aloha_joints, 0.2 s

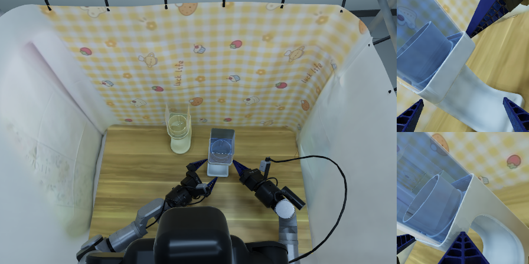R joints 13 -22 -10 -113 -94 45 -118, 392 -202 178, 81 55 -19, 30 -67 -68, 0. L joints -16 28 -53 -108 -27 16 79, 369 -99 150, 63 -75 -19, -69 -42 -59, 97. Camera 74 -40 1283, 39 -1 -92, -5 -100 -1
[-0.278, 0.482, -0.918, -1.880, -0.463, 0.282, 1.380, 0.94, 0.230, -0.378, -0.175, -1.978, -1.641, 0.780, -2.061, 0.00]

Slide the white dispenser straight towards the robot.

[-0.250, 0.487, -0.936, -1.906, -0.468, 0.256, 1.380, 0.92, 0.260, -0.366, -0.170, -1.994, -1.670, 0.795, -2.090, 0.00]
